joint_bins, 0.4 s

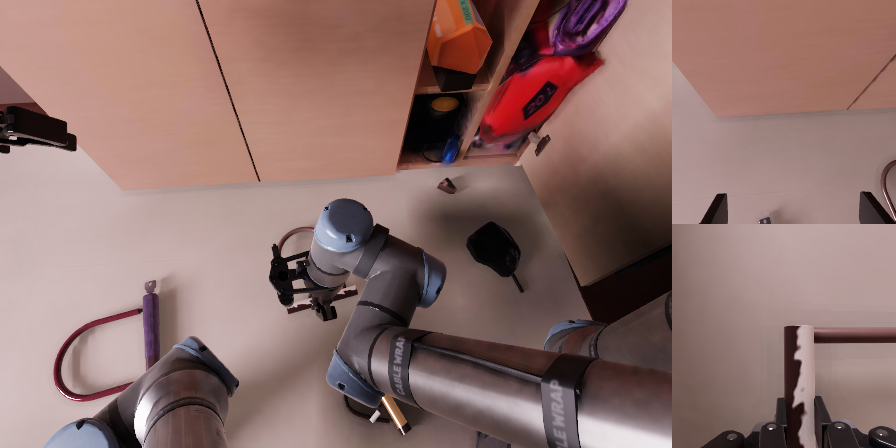R joints -25 -99 -131 -31 98 -42, 277 46 35, -7 19 -98, 95 30 -1, 21. L joints -44 -53 -111 -86 69 41, 373 384 408, 47 -2 -88, 1 -100 3, 88. Camera 72 -8 754, 48 2 -88, 1 -100 -1

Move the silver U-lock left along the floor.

128 130 129 124 128 128 0 128 128 128 128 128 128 255
